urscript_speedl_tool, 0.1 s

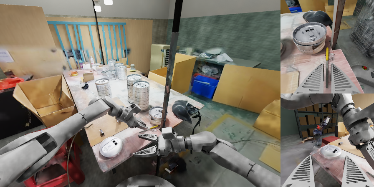R -16 548 391, -94 29 18, 19 1 98, 103. L 27 595 567, 63 73 25, 36 0 -93, 22. Base. Camera 640, -1 50 87, 100 1 0

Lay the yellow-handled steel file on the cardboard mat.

speedl(in_tool([0.000, 0.000, 0.000, 0.00, 0.00, 0.00]), a=5) # right
rq_move(38) # right
speedl(in_tool([-0.011, 0.001, 0.017, -0.02, 0.02, -0.02]), a=5) # left
rq_move(210) # left
set_base([0.000, 0.000, 0.00])
